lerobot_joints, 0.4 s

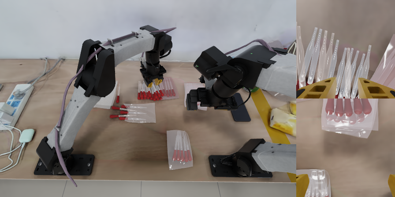R joints 36 70 53 -65 6 36, 181 -198 115, 17 -1 -99, 0 -100 1, 93. L joints -40 147 134 -80 5 -63, 359 -11 28, -9 -3 -100, 40 -92 -1, 24. Camera -79 1 562, 55 2 -83, 1 -100 -2
{"right_j1.pos": 36.2, "right_j2.pos": 69.7, "right_j3.pos": 52.6, "right_j4.pos": -65.4, "right_j5.pos": 6.1, "right_j6.pos": 35.8, "right_grip.pos": 99, "left_j1.pos": -39.9, "left_j2.pos": 146.8, "left_j3.pos": 134.2, "left_j4.pos": -80.3, "left_j5.pos": 4.9, "left_j6.pos": -63.3, "left_grip.pos": 25}

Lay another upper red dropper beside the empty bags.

{"right_j1.pos": 36.2, "right_j2.pos": 69.7, "right_j3.pos": 52.6, "right_j4.pos": -65.4, "right_j5.pos": 6.1, "right_j6.pos": 35.8, "right_grip.pos": 100, "left_j1.pos": -40.0, "left_j2.pos": 147.2, "left_j3.pos": 133.5, "left_j4.pos": -80.1, "left_j5.pos": 4.8, "left_j6.pos": -62.3, "left_grip.pos": 16}
